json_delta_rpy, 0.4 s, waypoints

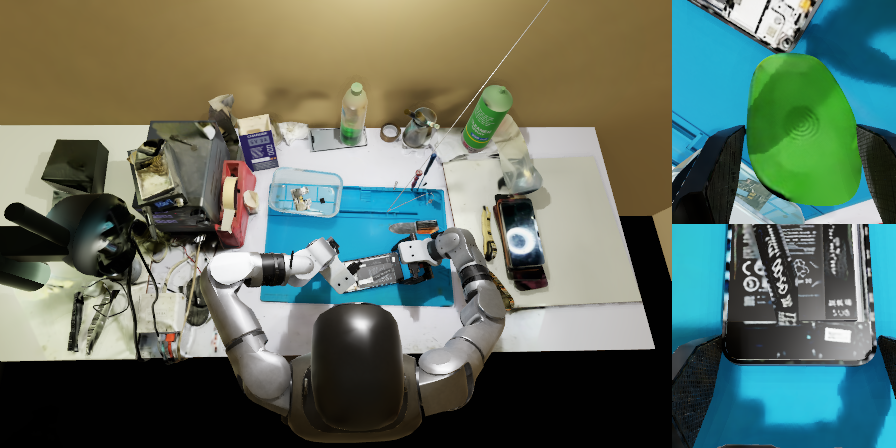R 266 -136 13, -12 65 -75, 99 17 -1, 79. L 272 47 70, 23 -6 -97, -61 77 -19, 55. Camera 18 40 1021, 34 -2 -94, -2 -100 2

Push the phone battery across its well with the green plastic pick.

{"right": {"grip": 0.46}, "left": {"position": {"x": -20.5, "y": 50.8, "z": 5.4}, "rotation": {"roll": -14.2, "pitch": 3.7, "yaw": 24.1}, "grip": 0.17}}
